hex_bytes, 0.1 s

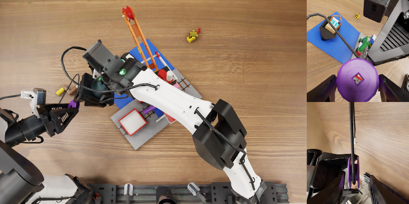R -221 717 239, -73 67 -16, 69 72 -12, 32. L -257 734 218, 76 33 55, 61 -65 -45, 48. Camera 890, -1 95 31, 100 1 0

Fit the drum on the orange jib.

8017FE81D800800800A56800800800800800800F2E
